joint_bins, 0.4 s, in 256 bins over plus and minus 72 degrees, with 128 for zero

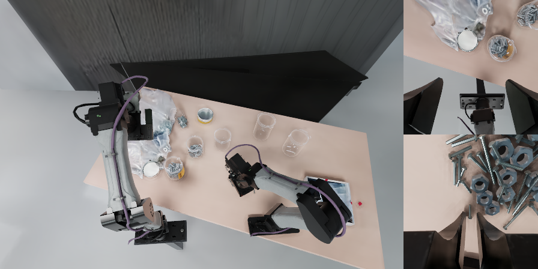R joints 36 74 30 -34 3 11, 148 -125 15, 20 8 -98, 42 -91 1, 14. L joints 11 85 111 -88 6 10, 271 269 326, 48 -1 -88, -2 -100 0, 87. Camera -125 49 954, 53 -1 -85, -5 -100 -2

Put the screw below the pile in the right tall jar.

127 125 131 121 128 127 0 128 128 128 128 128 128 255
